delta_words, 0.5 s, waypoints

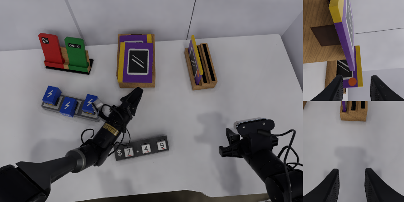R 229 635 164, -13 72 68, 98 1 18, 29. L -43 680 297, 53 5 84, 14 -99 -3, 30. Camera 799, 0 93 37, 100 0 0

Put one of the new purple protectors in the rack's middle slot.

R right 0 tipaway 0 open 1 L right 5 down 11 away 16 tipnear 2 ccw 2 tipright 8 close 1
